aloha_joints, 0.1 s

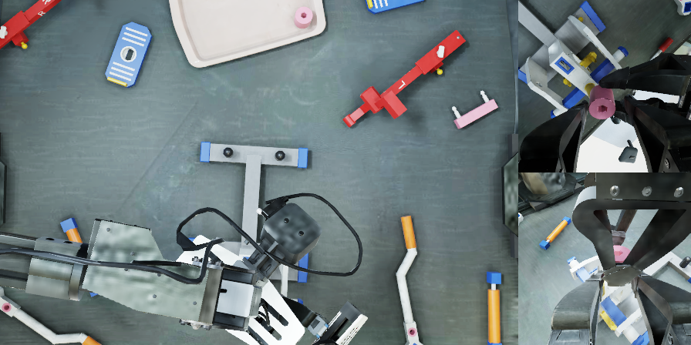R joints 40 19 13 -75 71 119, -136 -8 160, 60 70 -39, 76 -65 0, 23. L joints -10 16 -9 -10 68 -59, -131 3 178, -20 -23 -95, -61 -73 30, 36. Camera 3 6 871, 3 -2 -100, 0 -100 2
[-0.183, 0.277, -0.154, -0.172, 1.184, -1.032, 0.61, 0.692, 0.333, 0.228, -1.302, 1.231, 2.076, 0.39]

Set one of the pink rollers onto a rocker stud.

[-0.174, 0.242, -0.192, -0.165, 1.259, -1.033, 0.63, 0.697, 0.332, 0.228, -1.309, 1.234, 2.076, 0.22]
